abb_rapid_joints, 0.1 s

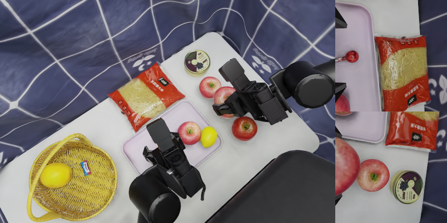R joints -42 -87 84 -142 -100 14 -56, 280 -267 117, 46 -1 -89, 8 -99 6, 77. L joints 5 10 -41 -126 58 55 77, 296 -18 92, 59 -6 -81, -10 -100 0, 79. Camera 168 45 832, 25 -19 -95, -60 -80 0
T_ROB_R: MoveAbsJ [-41.8,-86.7,83.8,-142.3,-99.9,13.6,-56.4], vmax, fine, tool0;
T_ROB_R: g_MoveTo 76.6;
T_ROB_L: MoveAbsJ [5.2,10.3,-41.5,-126.4,58.4,55.5,76.9], vmax, fine, tool0;
T_ROB_L: g_MoveTo 78.9;

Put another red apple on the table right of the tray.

T_ROB_R: MoveAbsJ [-40.7,-86.2,84.5,-141.5,-103.3,5.5,-60.8], vmax, fine, tool0;
T_ROB_R: g_MoveTo 60.2;
T_ROB_L: MoveAbsJ [5.4,10.2,-41.4,-126.4,58.3,55.6,76.7], vmax, fine, tool0;
T_ROB_L: g_MoveTo 79.5;
